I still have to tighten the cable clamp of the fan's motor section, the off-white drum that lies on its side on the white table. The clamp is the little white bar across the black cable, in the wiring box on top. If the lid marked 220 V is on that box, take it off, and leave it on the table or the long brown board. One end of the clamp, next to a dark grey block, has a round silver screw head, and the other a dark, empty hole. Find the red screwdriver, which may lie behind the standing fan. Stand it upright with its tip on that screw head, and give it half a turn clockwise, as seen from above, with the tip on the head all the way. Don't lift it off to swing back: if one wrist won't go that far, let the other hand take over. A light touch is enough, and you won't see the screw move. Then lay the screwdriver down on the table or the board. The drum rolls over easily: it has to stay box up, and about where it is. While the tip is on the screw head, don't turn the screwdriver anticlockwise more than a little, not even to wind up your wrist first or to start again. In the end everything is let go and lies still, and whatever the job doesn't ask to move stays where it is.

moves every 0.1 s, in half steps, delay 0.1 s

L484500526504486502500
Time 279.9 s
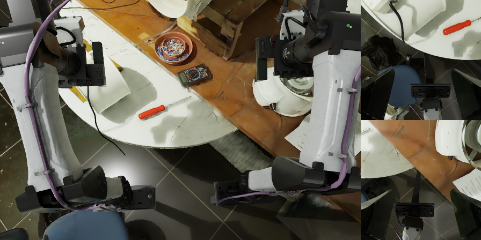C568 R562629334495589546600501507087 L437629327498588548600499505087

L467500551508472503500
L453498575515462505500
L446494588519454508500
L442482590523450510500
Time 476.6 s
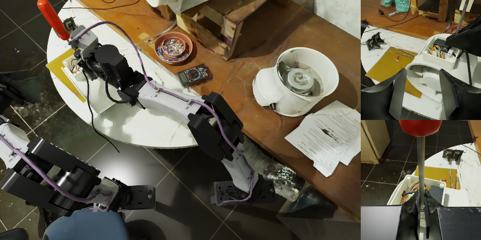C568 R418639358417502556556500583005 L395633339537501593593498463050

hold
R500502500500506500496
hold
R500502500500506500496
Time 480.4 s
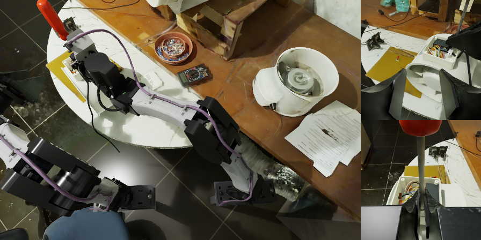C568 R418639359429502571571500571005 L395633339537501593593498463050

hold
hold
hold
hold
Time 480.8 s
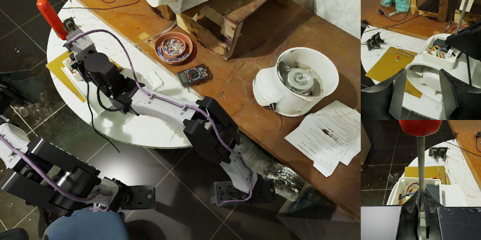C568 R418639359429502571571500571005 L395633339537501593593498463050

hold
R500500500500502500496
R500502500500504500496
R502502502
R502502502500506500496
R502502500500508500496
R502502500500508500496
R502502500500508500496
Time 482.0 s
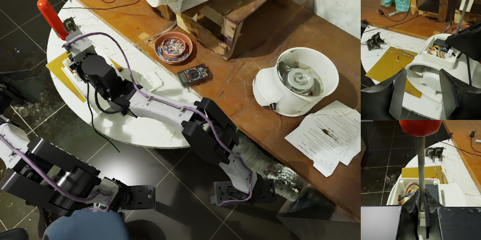C568 R418639359433501574575500567005 L395633339537501593593498463050

R500502502500506500496
R502502502500506498496
R502502500500506498496
R502502500498506498496
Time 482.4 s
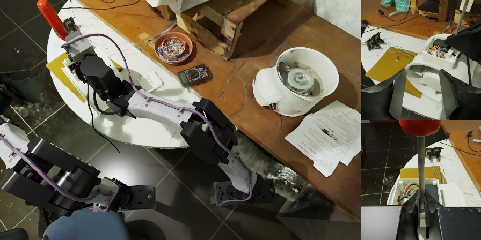C568 R418639359435501576576500565005 L395633339537501593593498463050

R502502500500506498496
hold
R502502500498506498496
R502502500498506498496
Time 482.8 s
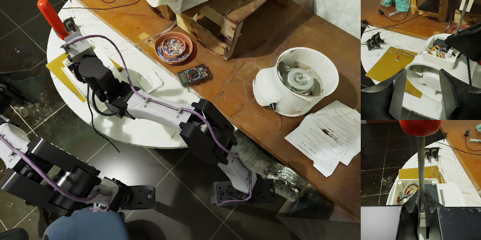C568 R418639359438501578578500562005 L395633339537501593593498463050

R502502500498506498496
hold
R500502500500506500496
hold
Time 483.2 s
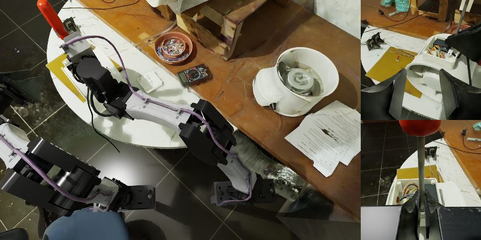C568 R419639359440501580580500560005 L395633339537501593593498463050

R500502500500506500496
hold
R500502500500506500496
hold
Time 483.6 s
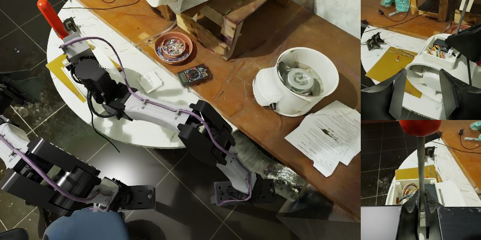C568 R419639359442501581581500558005 L395633339537501593593498463050

R500502500500506498496
hold
R500502500500506498496
hold
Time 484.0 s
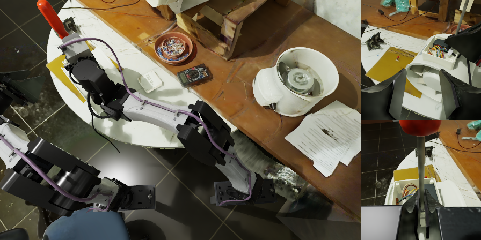C568 R419639360444501583583499556005 L395633339537501593593498463050

R502502500500506500496
hold
R502502500500506500496
R500502502500506500496
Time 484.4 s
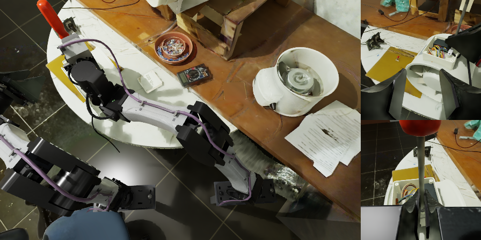C568 R419639360446501584584499554005 L395633339537501593593498463050

hold
hold
hold
hold
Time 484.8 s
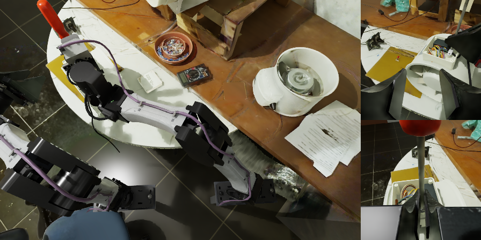C568 R419639360448501585585500552005 L395633339537501593593498463050

hold
R500502500500504498496
R502502500
R502502500500506498496
hold
R502502500500506498496
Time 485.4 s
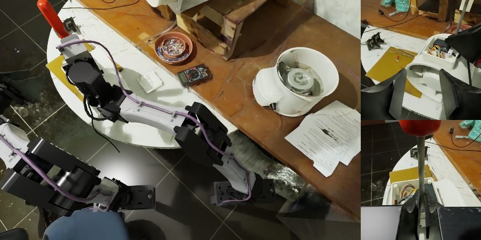C568 R419639360450501587587500550005 L395633339537501593593498463050

hold
R502504500500506498496
hold
R502502500500506498496
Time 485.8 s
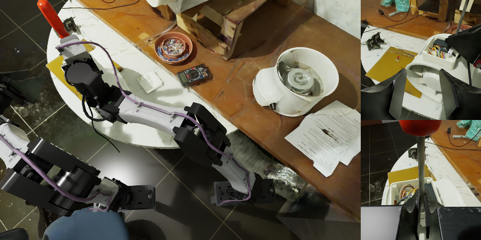C568 R419639360452501588588500548005 L395633339537501593593498463050

hold
R500504500500506498496
hold
R500502500500506498496
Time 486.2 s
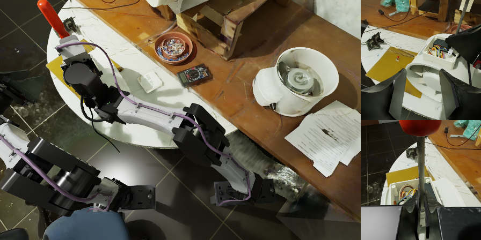C568 R419639360455501589589499545005 L395633339537501593593498463050

hold
R502502500500504498496
R502504500500504498496
R502504500500506498496
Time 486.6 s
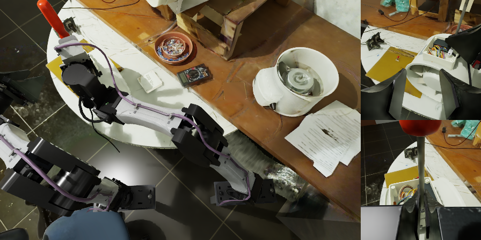C568 R419639360457501590590499543005 L395633339537501593593498463050

hold
R500502500500506498496
hold
R502502500500506498496
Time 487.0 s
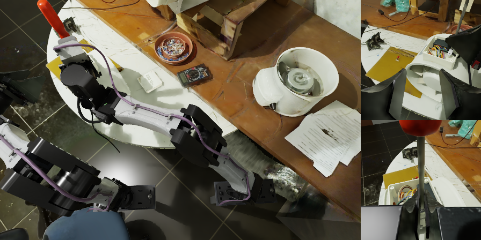C568 R419639360460501591591499540005 L395633339537501593593498463050

hold
R502502500500506500496
hold
R500502500500506500496
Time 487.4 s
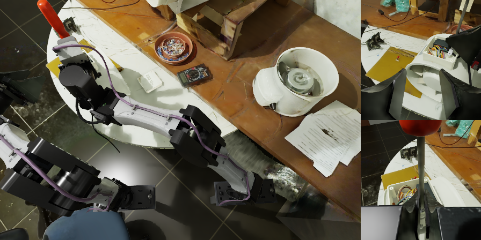C568 R420639360462501592592499538005 L395633339537501593593498463050

hold
R500502500500506498496
hold
R500502500500506498496
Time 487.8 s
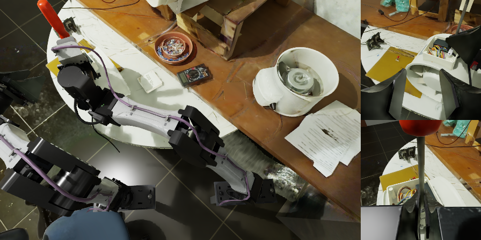C568 R420639360464501593593499536005 L395633339537501593593498463050

hold
R500502500500506500496
hold
R500502500500506500496
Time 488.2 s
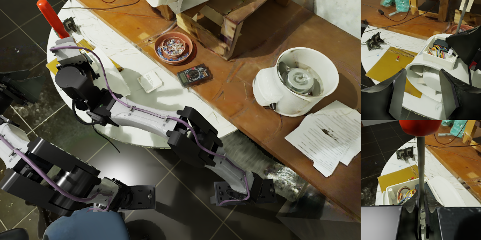C568 R420639360467500594594499533005 L395633339537501593593498463050

hold
R500502500500504498496
R502502500500504498496
R502502500500506498496
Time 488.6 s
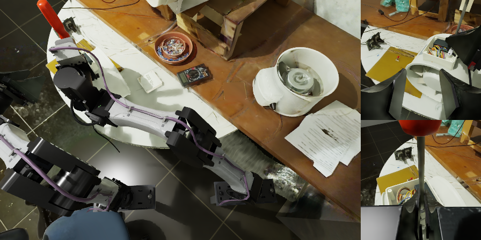C568 R420639360469500595595499531005 L395633339537501593593498463050

hold
R500502500500506498496
hold
hold
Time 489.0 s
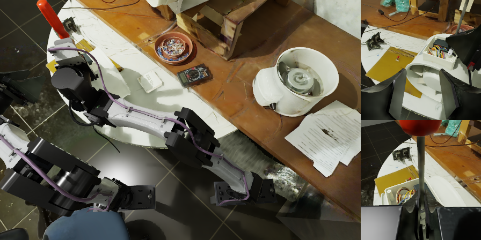C568 R420639360472500596596499528005 L395633339537501593593498463050

hold
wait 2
R502482500
R502462500
R516442494
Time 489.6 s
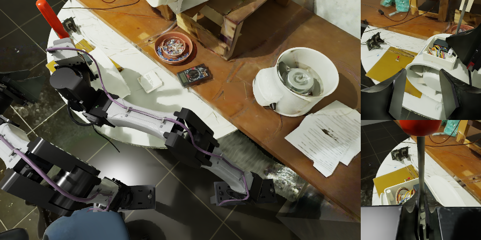C568 R420639360472502596596497528005 L395633339537501593593498463050

R531424487
R558424476496498502496
R583404466492496505496
R614392455485494508496
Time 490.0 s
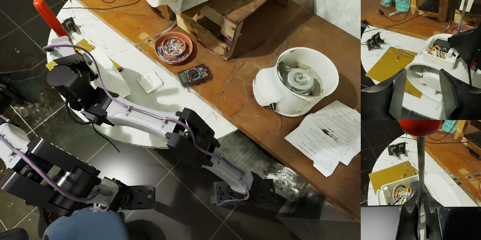C568 R424640359472508596595490528005 L395633339537501593593498463050

R632386449477492512496
R643408444467490511496
R647446443458488506496
R646494450449488497496
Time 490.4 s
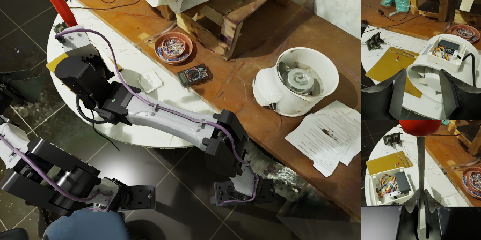C568 R442625350469520593594493533005 L395633339537501593593498463050

R640530450443488490496
R625558448440488484496
R615570443438488482496
R609576441438488482496
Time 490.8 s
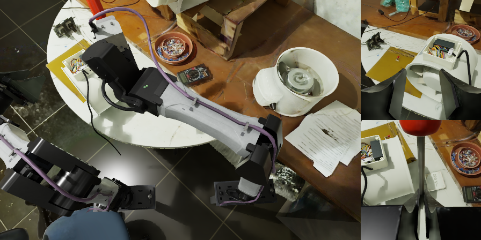C568 R460632345469546583592492539005 L395633339537501593593498463050

R605574442438490482496
R605568442438492482496
R603564440440492484496
R600560438440492484496
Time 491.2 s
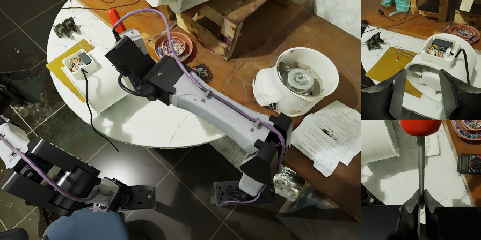C568 R474646339475573564589491545005 L395633339537501593593498463050

R600558438442492484496
R600562438442490482496
R600566436442490480496
R598570436442488478496
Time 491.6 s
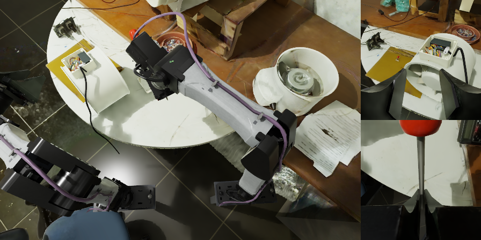C568 R488656334483590541587494549005 L395633339537501593593498463050

R596574436439488476496
R588582439441488476496
R585590441442490478496
R569594445450490483496
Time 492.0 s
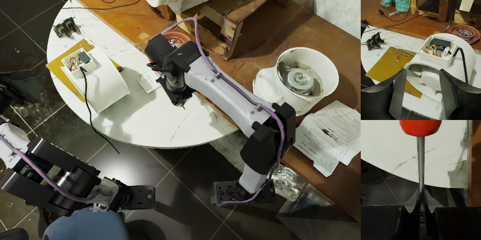C568 R500668329494598518584495554005 L395633339537501593593498463050

R556590452461492488496
R537588462473496493496
R520588476482498500496
R507584489490502505496
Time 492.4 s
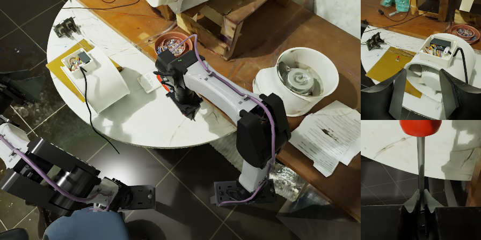C568 R508682323504600501582496558005 L395633339537501593593498463050

R502580496495502509496
R500570500499504508496
R500562498499504508496
R500540498499504508496
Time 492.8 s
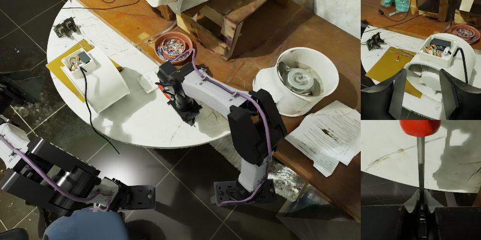C568 R508693323503600501581497558005 L395633339537501593593498463050

R502524498497504506496
R504512496497504506496
R505508491494504505496
R507508489494504505496
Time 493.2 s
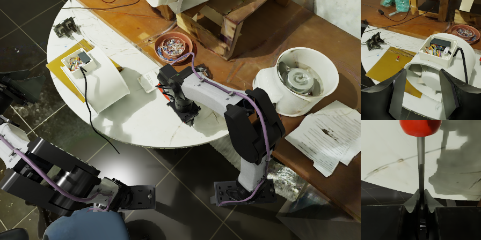C568 R507695324502600503581497558005 L395633339537501593593498463050

R509508487492504505496
R509506489494504503496
R505502491
R500498496
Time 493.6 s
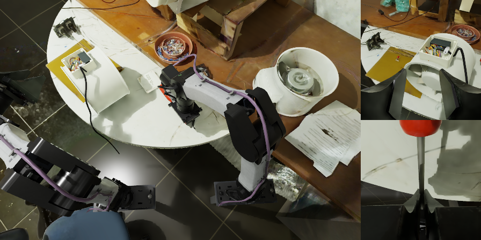C568 R508696323501600500582499557005 L395633339537501593593498463050

R500496496
R500496498
R500494500
R500494500
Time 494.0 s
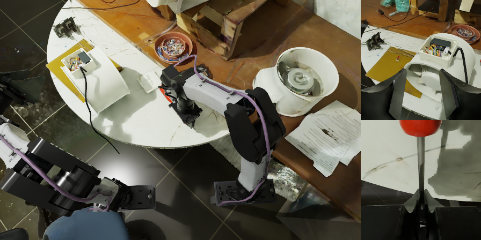C568 R508696322501600499582500557005 L395633339537501593593498463050

R500494500
R500494502
R500494502
R498494502
R500494502
R500494500
R500494500
R500496502
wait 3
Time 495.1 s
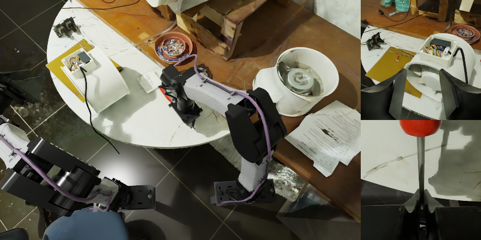C568 R508696322500600500582500557005 L395633339537501593593498463050

R500506500
R500512500
R500518500
R500520500
R498522502
R498524502
R498528502
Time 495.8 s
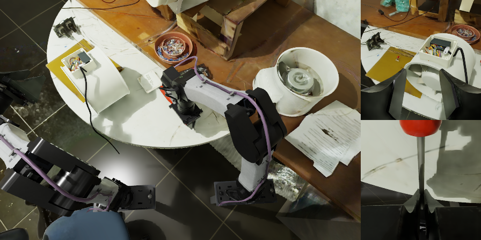C568 R508698322500600500582500557005 L395633339537501593593498463050

R498528502
R498530502
R498532502
R500536500
